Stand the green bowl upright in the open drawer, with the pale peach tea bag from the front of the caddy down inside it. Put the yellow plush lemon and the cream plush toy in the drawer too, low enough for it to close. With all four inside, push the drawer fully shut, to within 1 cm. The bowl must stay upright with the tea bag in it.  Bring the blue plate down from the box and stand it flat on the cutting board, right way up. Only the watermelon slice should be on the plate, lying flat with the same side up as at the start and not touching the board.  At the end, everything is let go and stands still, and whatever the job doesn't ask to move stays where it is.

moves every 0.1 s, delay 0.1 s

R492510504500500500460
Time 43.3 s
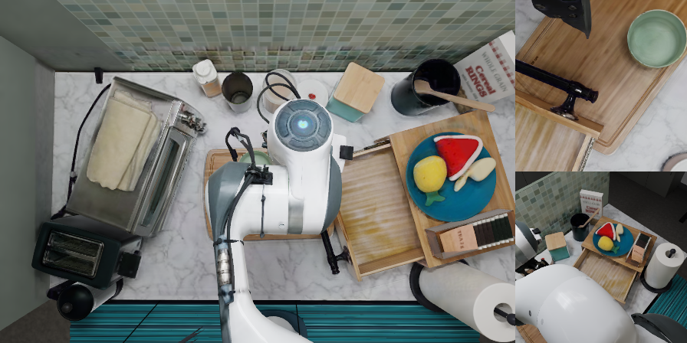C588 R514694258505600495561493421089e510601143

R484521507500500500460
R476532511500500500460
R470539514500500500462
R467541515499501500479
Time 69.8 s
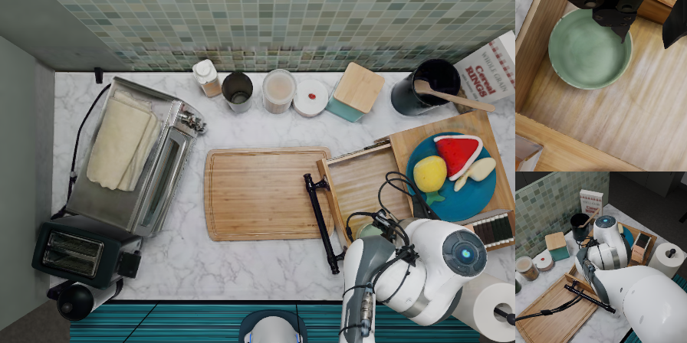C588 R581719217506600498563495422032e518598126

R552488520499499497522
R542499516497500498508
R543504520497500498500
R544506524498500499500
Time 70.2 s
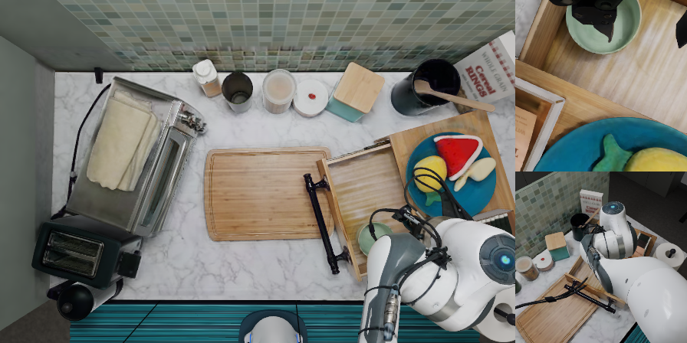C588 R592712221510600501563495423054e520599129

R549506529500500499500
R542505526
R545506527501500499500
R545506529502500499500
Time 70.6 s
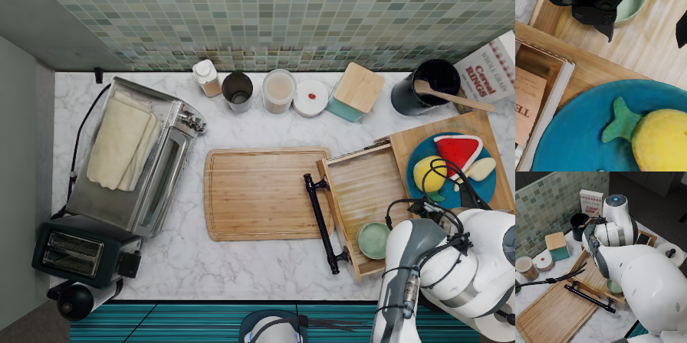C588 R602712226511599502563494423054e523600137

R549506532503500498500
R542506527
R543507527501500499500
R545507529502500499500
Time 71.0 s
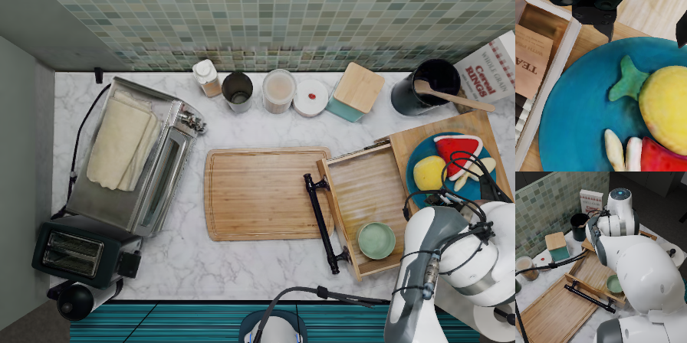C588 R613711232514599506564496423054e526603144

R550507532503499499500
R543508527
R544509528502499499500
R545509530502500499500
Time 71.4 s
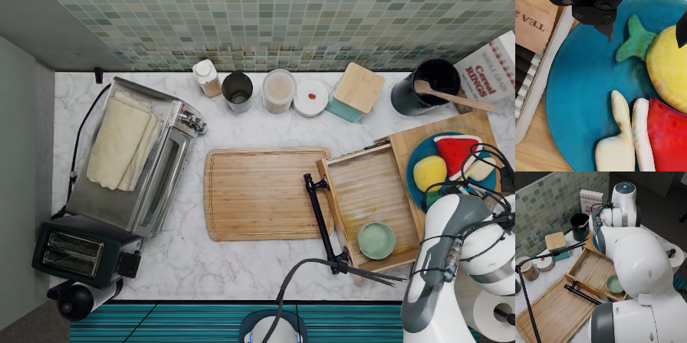C588 R623711237515598509564497423054e530606151

R548508533503499498500
R541509529
R542511530502499499500
R541513530
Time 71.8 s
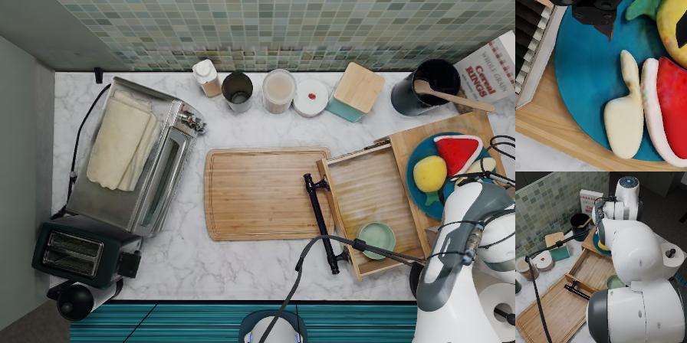C588 R634710243518598512564497424054e535610157

R540513531502499500500
R537514528502499501500
R528514523
R520518520501500502500
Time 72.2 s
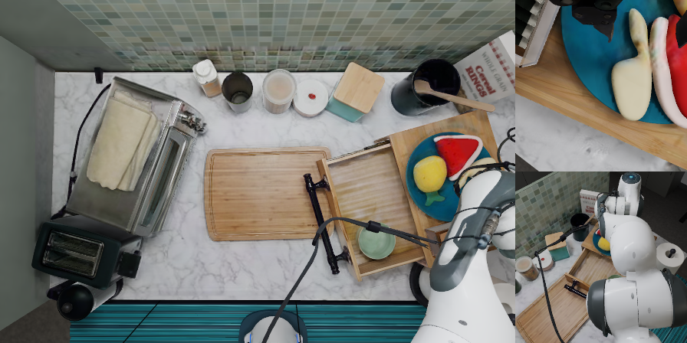C588 R644710248521597515565498424054e539615163

R514520517
R510521516500499503500
R509520515501499503500
R509520514501499503500
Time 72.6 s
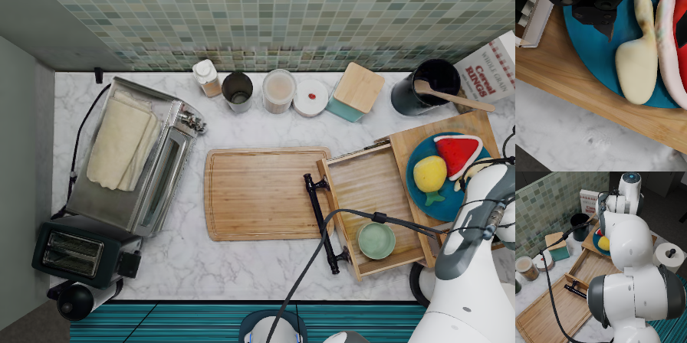C588 R648713251521597515565498424054e542619166

R509520513
R510520513
R509519513
R508517513
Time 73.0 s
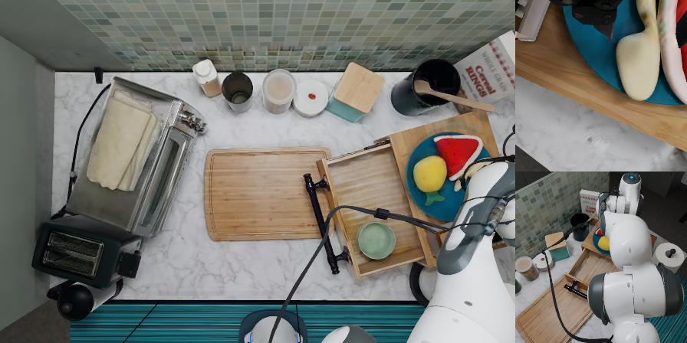C588 R650715252521597515565498424054e544620167

R506515512
R505514511
R504513510
R503513510
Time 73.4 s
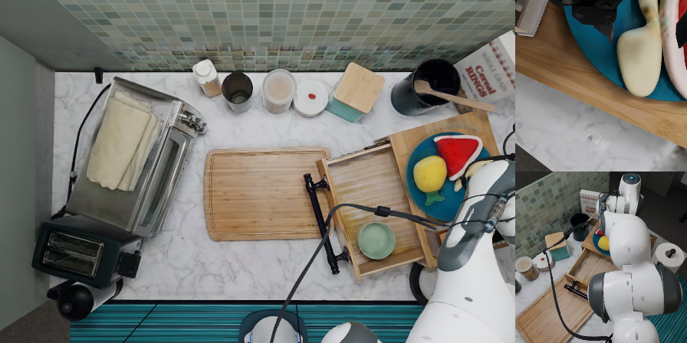C588 R651716252521597515565498424054e545622168

R503513510
R503512508
R503508505
R502503504
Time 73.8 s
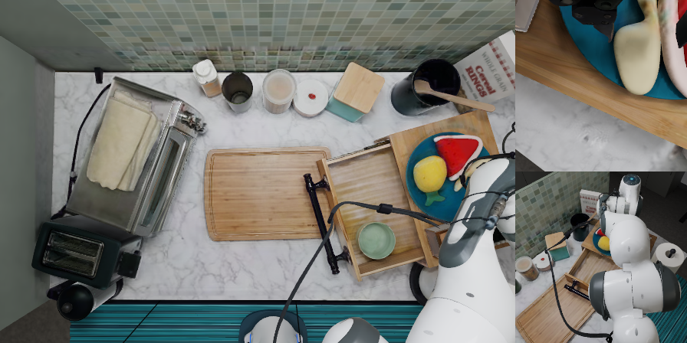C588 R651718254520597516565499424054e546623169

R500500504
R499499503
R499500503
R499501502
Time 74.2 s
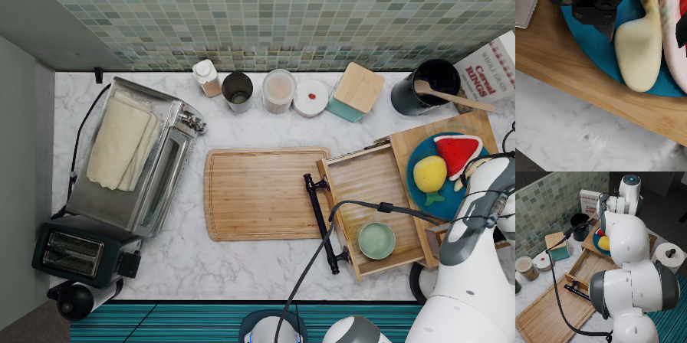C588 R652719254520597516565499424054e547624169

R498501502
R498501502
R498501502
R498501502
R498501502
R499501502
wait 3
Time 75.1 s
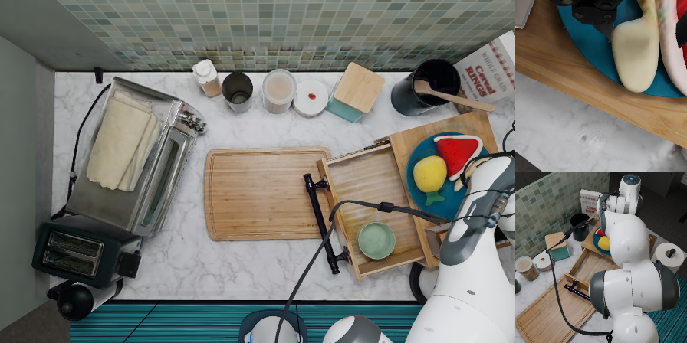C588 R651719255519597516565500424054e547624169

hold
hold
hold
hold
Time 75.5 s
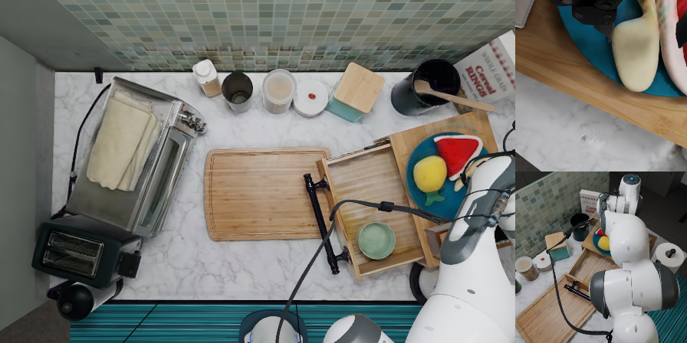C588 R651719255519597516565500424054e547625170

R503509501501500499500
R507518503
R509526504
R512531506
R512528507501500497500
